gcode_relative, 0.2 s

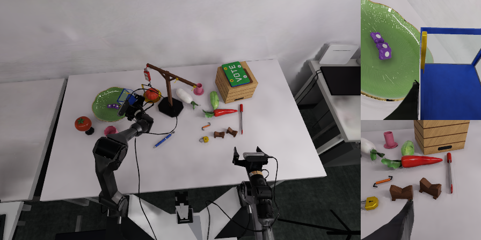R 171 -308 132, 93 -5 -36, -7 -100 -3, 99. L 486 234 139, 84 41 -37, 55 -59 59, 82. Camera -148 1 1034, 49 -1 -87, -7 -100 -3

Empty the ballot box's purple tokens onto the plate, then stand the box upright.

T2 G91 G1 X-19.5 Y-9.7 Z-7.1 A3.4 B2.6 C-3.6 S71.6
